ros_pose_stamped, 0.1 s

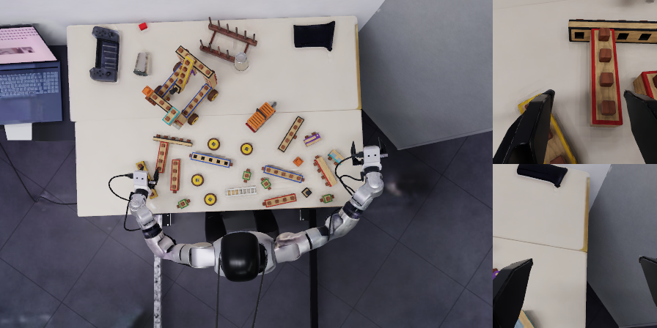R 337 -458 239, 88 -8 -46, 3 -97 23, 83. L 315 349 87, 78 -17 -60, -21 -98 0, 52. Camera 240 -24 1505, 5 -1 -100, -9 -100 0
right_pose: {position: {x: 0.3369, y: -0.4581, z: 0.2394}, orientation: {x: 0.853, y: 0.073, z: 0.509, w: 0.093}}
right_gripper: {position: 0.0828}
left_pose: {position: {x: 0.3148, y: 0.3490, z: 0.0867}, orientation: {x: 0.889, y: -0.094, z: 0.445, w: 0.046}}
left_gripper: {position: 0.0521}

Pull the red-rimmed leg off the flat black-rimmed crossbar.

right_pose: {position: {x: 0.3368, y: -0.4582, z: 0.2391}, orientation: {x: 0.852, y: 0.073, z: 0.509, w: 0.093}}
left_pose: {position: {x: 0.3030, y: 0.3331, z: 0.0483}, orientation: {x: 0.916, y: -0.105, z: 0.385, w: 0.047}}
left_gripper: {position: 0.0511}
